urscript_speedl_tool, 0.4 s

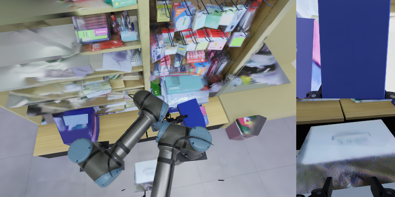R -25 1442 -96, -1 57 82, 100 0 1, 60. L 311 1289 488, 95 -9 30, -8 -100 -5, 66. Camera 1804, -2 88 47, 100 2 0

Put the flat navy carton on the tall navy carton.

speedl(in_tool([0.000, 0.000, 0.000, 0.00, 0.00, 0.00]), a=5) # right
rq_move(80) # right
speedl(in_tool([0.001, -0.020, -0.003, 0.00, 0.00, 0.00]), a=5) # left
rq_move(179) # left
